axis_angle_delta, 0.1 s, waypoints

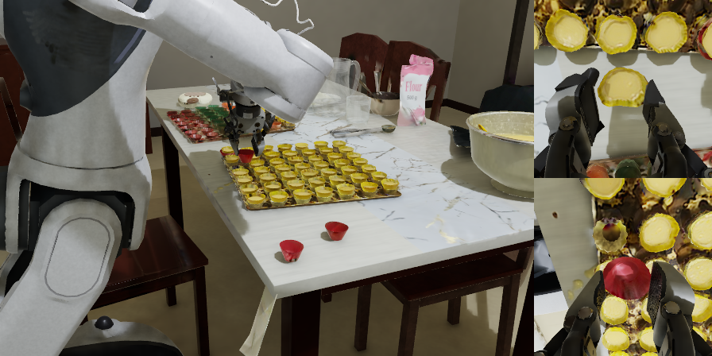R 299 131 72, 4 34 -94, 99 -12 0, 39. L 398 307 78, -3 -34 -94, -100 7 0, 36. Camera -46 -941 450, 32 87 -37, 94 -35 0

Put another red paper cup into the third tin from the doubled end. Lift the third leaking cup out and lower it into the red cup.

right position: -0.5 1.1 -0.2; rotation: -0.03 0.04 1.00 0.9; gripper: 3.5
left position: 0.2 0.3 0.0; rotation: 0.61 -0.21 0.76 0.7; gripper: 3.3
